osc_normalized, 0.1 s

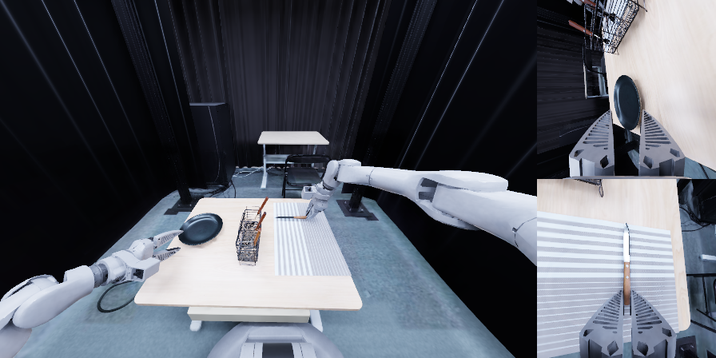R 660 -192 33, 21 20 -96, 98 -2 21, 14. L 458 411 86, 82 -28 -50, -47 16 -87, 65. Base. Camera 37 25 626, 87 0 -50, 0 -100 0

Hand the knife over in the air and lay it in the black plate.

[0.001, -0.002, 0.032, -0.004, 0.001, 0.001, 1.00, 0.000, 0.000, 0.000, 0.000, 0.000, 0.000, -0.10, 0.000, 0.000, 0.000]
